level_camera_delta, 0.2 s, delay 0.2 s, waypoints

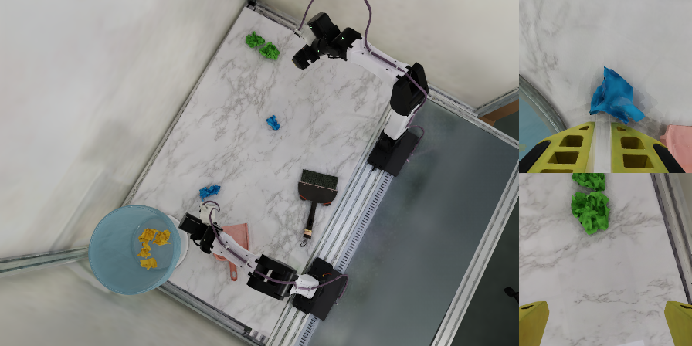R 162 1195 615, -36 87 34, 69 0 73, 88. L -224 1325 -30, -33 94 6, 93 34 -11, 7. Camera 1344, 0 99 14, 100 0 0

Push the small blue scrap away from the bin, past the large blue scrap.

R500500500500500500501 L520501528487542476499
